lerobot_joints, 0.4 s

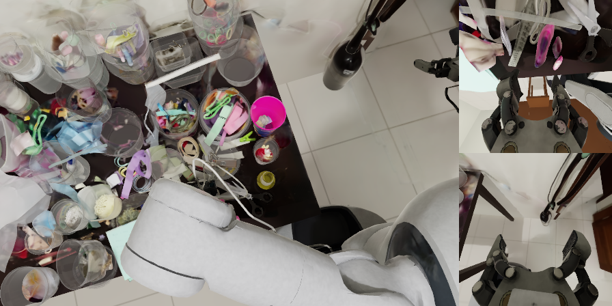R joints -88 -80 93 -126 -78 -4 64, 460 -246 202, 80 11 -59, 15 -99 2, 121. L joints 132 42 -64 -123 -34 7 1, 155 430 67, 0 0 -100, -3 -100 0, 60. Camera 149 398 1029, 21 -5 -98, -24 -97 0
{"right_j1.pos": -88.1, "right_j2.pos": -79.6, "right_j3.pos": 92.5, "right_j4.pos": -125.7, "right_j5.pos": -77.8, "right_j6.pos": -3.8, "right_j7.pos": 64.4, "right_grip.pos": 100, "left_j1.pos": 132.3, "left_j2.pos": 41.6, "left_j3.pos": -64.4, "left_j4.pos": -122.8, "left_j5.pos": -34.3, "left_j6.pos": 7.1, "left_j7.pos": 1.0, "left_grip.pos": 50}

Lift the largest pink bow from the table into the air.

{"right_j1.pos": -88.1, "right_j2.pos": -79.6, "right_j3.pos": 92.5, "right_j4.pos": -125.7, "right_j5.pos": -77.8, "right_j6.pos": -3.8, "right_j7.pos": 64.4, "right_grip.pos": 100, "left_j1.pos": 131.5, "left_j2.pos": 34.5, "left_j3.pos": -60.5, "left_j4.pos": -106.5, "left_j5.pos": -23.2, "left_j6.pos": -25.4, "left_j7.pos": -0.7, "left_grip.pos": 40}
